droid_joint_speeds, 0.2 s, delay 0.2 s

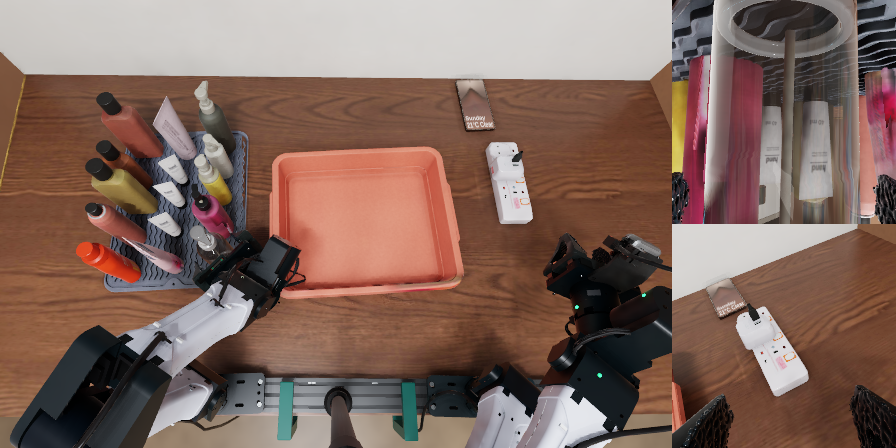R joints -43 33 27 -19 -25 0, 232 -375 243, 88 -28 -38, -36 -92 -14, 58. L joints -32 82 27 -17 -58 111, 265 262 85, 57 65 -51, -75 66 0, 87. Camera 53 30 802, 36 -1 -93, 1 -100 2

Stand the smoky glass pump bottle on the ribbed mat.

[0.00, 0.00, 0.00, 0.00, 0.00, 0.00, 0.37, -0.31, -0.11, 0.31, -0.92, -0.04, -0.65, 0.06]
